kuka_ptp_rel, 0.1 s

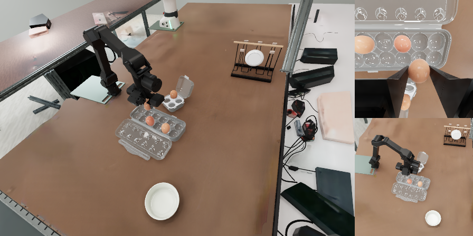R joints -15 106 79 -66 0 84, 317 -82 82, -4 1 -100, -99 15 4, 40. Camera 752 -531 651, -35 56 -75, 90 42 -11

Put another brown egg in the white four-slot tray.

PTP_REL {A1 3.07, A2 3.13, A3 5.58, A4 -1.16, A5 -2.08, A6 -1.43}
GRIP(35.3)
